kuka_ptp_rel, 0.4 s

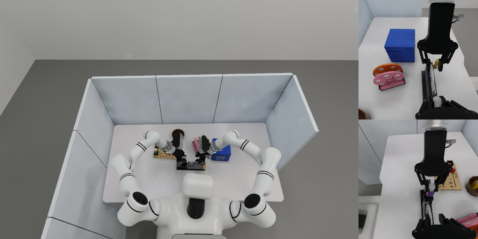R joints 60 83 -132 -71 -81 -62 129, 371 -37 155, 1 50 -87, 100 -3 0, 25. L joints -52 -92 115 64 91 73 -117, 377 44 144, 0 -54 -84, -100 1 0, 19. Camera -181 45 1381, 57 3 -82, 2 -100 -2

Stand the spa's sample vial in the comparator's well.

R: GRIP(25.7)
L: PTP_REL {A1 0.53, A2 -1.17, A3 0.51, A4 -1.22, A5 0.54, A6 -1.03, A7 1.21}
L: GRIP(0.0)
